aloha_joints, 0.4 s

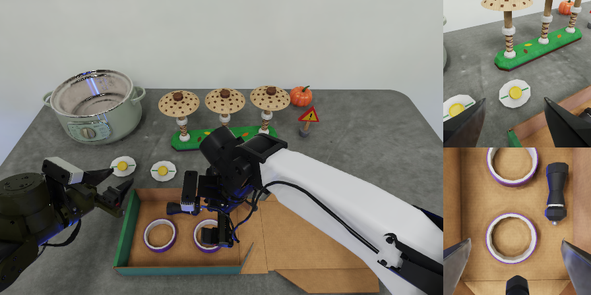R joints 38 109 90 -55 -15 -49, 308 -7 101, 1 37 -93, 100 -2 1, 86. L joints -10 75 33 19 18 9, 378 188 147, 81 -44 -39, -48 -88 0, 54. Camera 73 -34 605, 65 0 -76, 0 -100 0
[-0.166, 1.303, 0.579, 0.329, 0.306, 0.150, 0.61, 0.672, 1.894, 1.572, -0.962, -0.270, -0.857, 0.97]

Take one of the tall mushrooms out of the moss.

[-0.386, 1.878, 0.885, 0.741, -0.085, -0.002, 0.68, 0.441, 1.660, 1.138, -0.397, -0.635, -0.792, 0.83]
